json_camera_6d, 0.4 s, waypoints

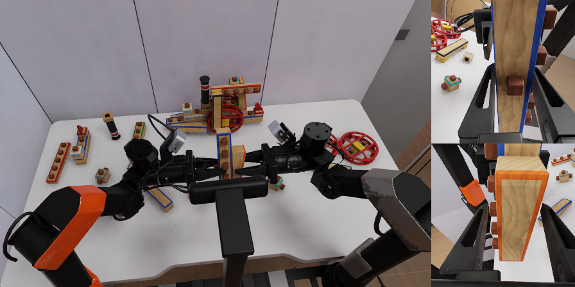R 53 52 707, -100 9 -4, -8 -48 87, 50. L 13 56 707, 100 -9 4, 8 48 -87, 32. Camera 830, 0 -62 -78
{"right": {"position": [0.053, 0.052, 0.707], "rotation": [-0.057, -0.873, -0.484, -0.076, -0.479, 0.874], "gripper": 0.050}, "left": {"position": [0.013, 0.056, 0.707], "rotation": [-0.056, -0.870, -0.489, 0.080, 0.484, -0.871], "gripper": 0.032}}

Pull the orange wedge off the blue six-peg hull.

{"right": {"position": [0.053, 0.052, 0.708], "rotation": [-0.055, -0.877, -0.477, -0.083, -0.472, 0.878], "gripper": 0.007}, "left": {"position": [0.013, 0.055, 0.707], "rotation": [-0.056, -0.872, -0.487, 0.091, 0.481, -0.872], "gripper": 0.000}}
